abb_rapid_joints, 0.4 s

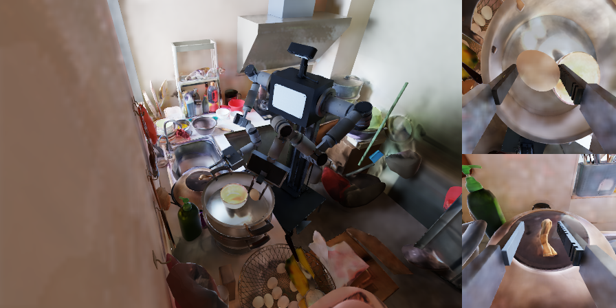R joints 134 -105 -141 -67 -40 76 73, 569 -100 224, 92 -24 -32, -27 -96 -7, 40. L joints -150 -97 113 -75 -15 113 -49, 608 270 366, 34 -8 -94, 31 -93 19, 48. Camera 1115 711 1113, -50 -60 -62, -76 64 0
T_ROB_R: MoveAbsJ [134.1,-105.1,-141.0,-66.6,-40.2,76.5,72.9], vmax, fine, tool0;
T_ROB_R: g_MoveTo 39.5;
T_ROB_L: MoveAbsJ [-150.2,-97.1,112.6,-75.4,-14.5,112.5,-48.6], vmax, fine, tool0;
T_ROB_L: g_MoveTo 47.9;

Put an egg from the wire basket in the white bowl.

T_ROB_R: g_MoveTo 39.8;
T_ROB_L: MoveAbsJ [-155.9,-108.1,116.5,-54.6,-10.7,102.5,-58.0], vmax, fine, tool0;
T_ROB_L: g_MoveTo 40.6;
